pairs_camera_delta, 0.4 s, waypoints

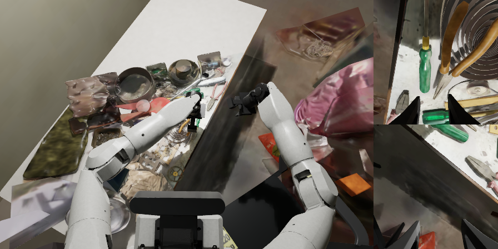R 235 -67 1306, -41 34 85, -19 -94 28, 46. L 39 -43 1353, 5 27 96, -99 -8 8, 31. Camera 1281, -2 -43 -90

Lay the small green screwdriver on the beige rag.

R: position x=-6 y=-15 z=+2 rotation rx=-0.4 ry=-0.6 rz=-4.2 grip=+1 | L: position x=+11 y=-5 z=+14 rotation rx=+0.1 ry=+0.2 rz=+1.8 grip=+1
